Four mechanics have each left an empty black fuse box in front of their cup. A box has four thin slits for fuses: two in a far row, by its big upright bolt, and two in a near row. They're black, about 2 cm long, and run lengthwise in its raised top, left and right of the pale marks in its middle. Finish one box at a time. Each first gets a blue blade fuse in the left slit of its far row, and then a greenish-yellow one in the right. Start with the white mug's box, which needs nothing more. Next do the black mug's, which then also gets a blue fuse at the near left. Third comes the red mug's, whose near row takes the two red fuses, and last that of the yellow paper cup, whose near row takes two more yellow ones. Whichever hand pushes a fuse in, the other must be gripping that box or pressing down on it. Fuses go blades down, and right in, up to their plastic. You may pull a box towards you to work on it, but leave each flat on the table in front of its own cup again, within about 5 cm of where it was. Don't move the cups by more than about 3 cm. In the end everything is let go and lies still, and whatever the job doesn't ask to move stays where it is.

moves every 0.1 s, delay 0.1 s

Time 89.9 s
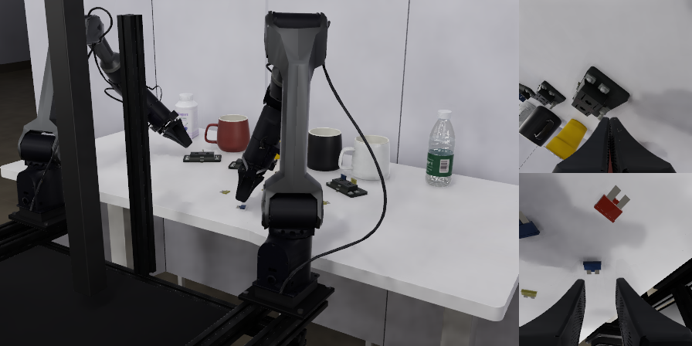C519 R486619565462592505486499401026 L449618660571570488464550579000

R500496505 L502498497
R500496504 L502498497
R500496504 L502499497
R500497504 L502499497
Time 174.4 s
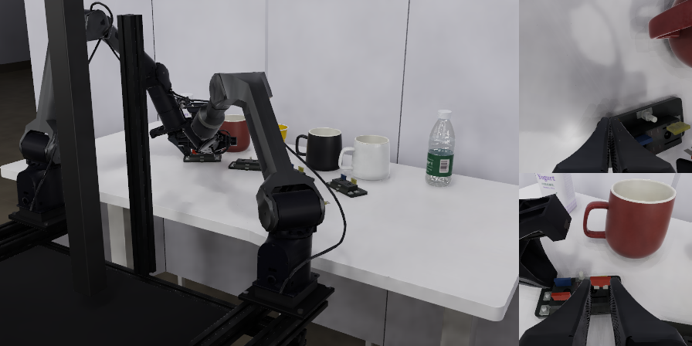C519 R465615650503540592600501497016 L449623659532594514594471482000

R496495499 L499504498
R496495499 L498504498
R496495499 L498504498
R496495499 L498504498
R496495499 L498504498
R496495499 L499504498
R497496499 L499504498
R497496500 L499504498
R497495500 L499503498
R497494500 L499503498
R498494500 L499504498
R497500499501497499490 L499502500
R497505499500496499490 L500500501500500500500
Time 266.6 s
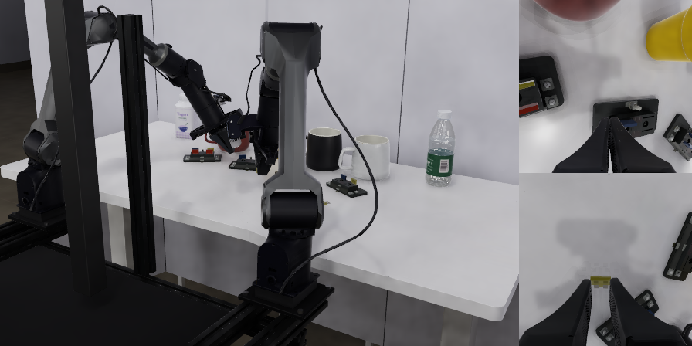C519 R496615603482591538502462592016 L479616643546588509588455484000

R500469539520542533490 L505497508501499495500
R502469540518546530490 L504495508501498496500
R505470541516550527490 L503493509501498496500
R505470540514552526490 L503492509501498497500
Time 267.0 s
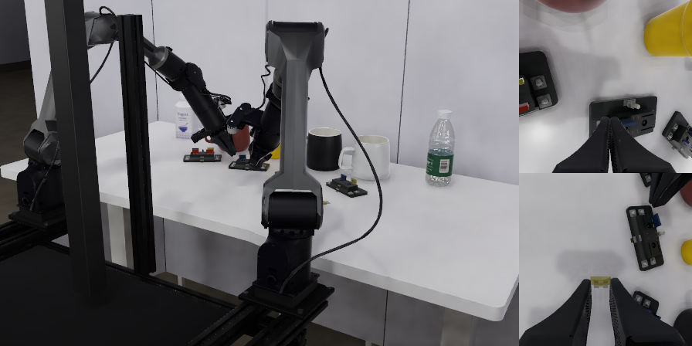C519 R493612611476577559555460574016 L480618642548588507587454484000

R505473540514551528490 L502492509502498497500
R505478539514550530490 L502492509502497497500
R506482540516548530490 L503492509502498497500
R506482541518548531490 L503491509501498497500
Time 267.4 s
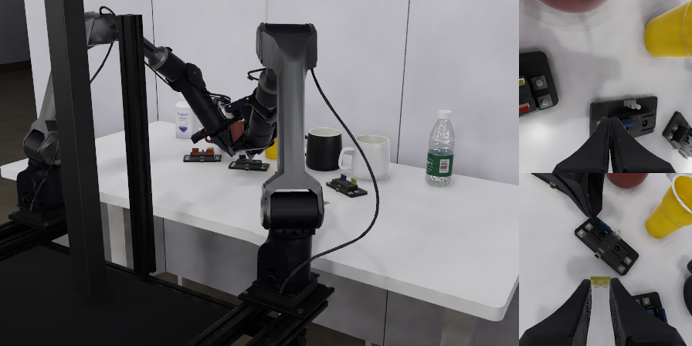C519 R492612620491568573593479531016 L480618642548587508587454484000

R506482543518543527490 L503491509501498497500
R507481543518537522490 L503491509502498497500
R508482537514526514490 L503491508501498497500
R508483530511517508490 L503491508501498497500
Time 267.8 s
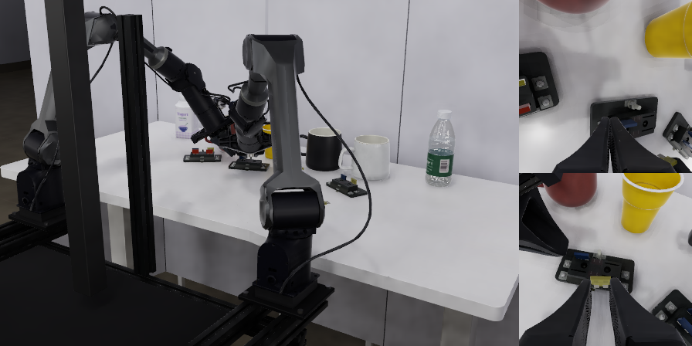C519 R491615630506559580600501492016 L480618642548587508587454484000

R510486521510512502490 L503491508501498497500
R511489515511510498490 L503491508501498497500
R510488511511508497490 L503491508501498497500
R509486511511507497490 L503492507502498497500
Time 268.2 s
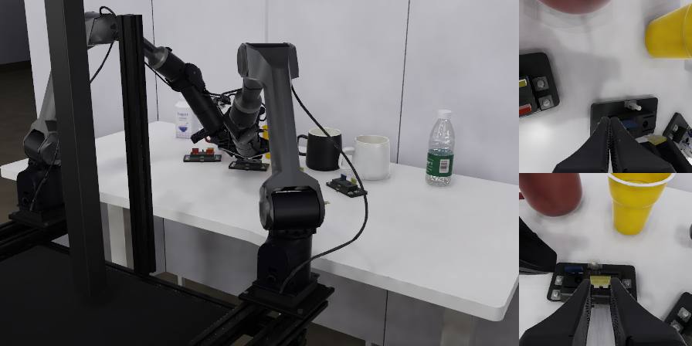C519 R492618633512556582599502484016 L479618643548587508587453485000

R508483509510505498490 L503493506
R507482508509504498490 L503494504
R507480508508504499490 L502494504
R507480508507504499490 L502494503
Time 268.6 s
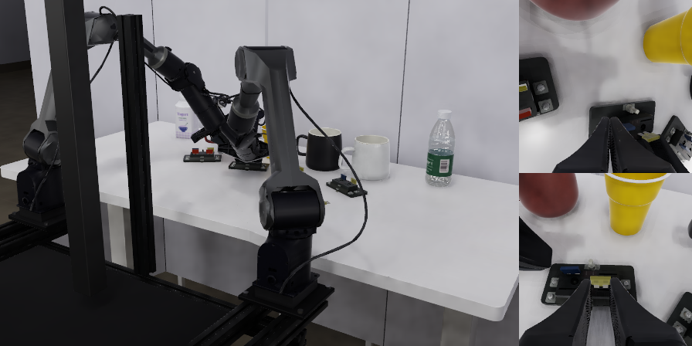C519 R492619633514554583598501483016 L480617644549587509587453485000

R507480508507503499490 L502495503
R507480508507503499490 L502495503
R507480508507504499490 L502494503
R507480508507504499490 L502494503
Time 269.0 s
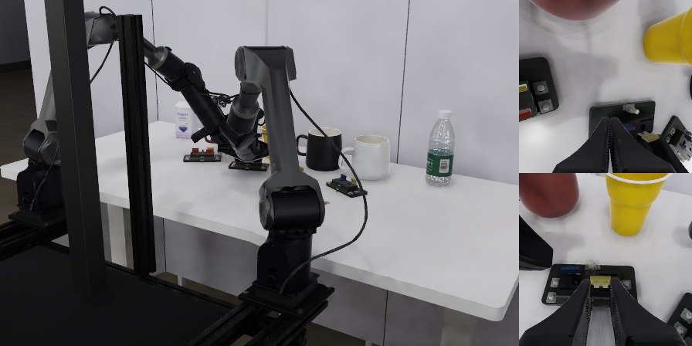C519 R492619633514554583599501483016 L480617644549587509587453485000

R507480508507504499490 L502495503
R508480508507504500490 L502495503
R508479508507504500490 L502494503
R508479508507504499490 L502494503
R508479508507504499490 L502495503
R500500500500500500490 L500500500500500500500
hold
R501498501
R501497501
R503494503502501500490
R505488505504502500490
R506485506505503500490
R505486506505503500490
R505487505505502500490
R505487505504502500490
R505487505504502500490
R505487505504503500490
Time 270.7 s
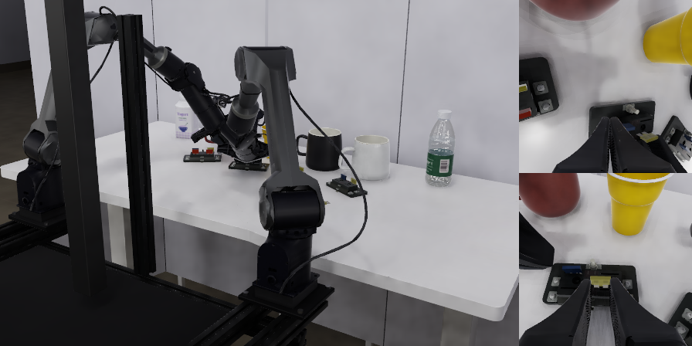C519 R492619633513554583599501483016 L480617644549587509587453486000

R505487505504503500490
R505487505504503500490
R505487505504503500490
R505487506505503500490
